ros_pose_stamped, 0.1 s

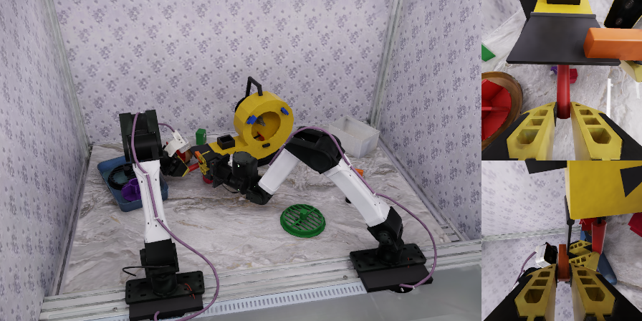R 403 169 128, 78 63 3, -4 10 -99, 14. L 443 223 67, 20 -73 -65, -95 -30 4, 18. Camera -735 226 941, 80 -13 -58, -16 -99 0
right_pose: {position: {x: 0.4030, y: 0.1688, z: 0.1281}, orientation: {x: -0.611, y: 0.331, z: -0.278, w: 0.663}}
right_gripper: {position: 0.0137}
left_pose: {position: {x: 0.4431, y: 0.2232, z: 0.0669}, orientation: {x: 0.738, y: -0.529, z: 0.325, w: 0.262}}
left_gripper: {position: 0.0176}

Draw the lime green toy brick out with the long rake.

right_pose: {position: {x: 0.4044, y: 0.1678, z: 0.1298}, orientation: {x: -0.612, y: 0.329, z: -0.274, w: 0.665}}
right_gripper: {position: 0.0000}
left_pose: {position: {x: 0.4473, y: 0.2169, z: 0.0680}, orientation: {x: 0.738, y: -0.528, z: 0.331, w: 0.261}}
left_gripper: {position: 0.0000}
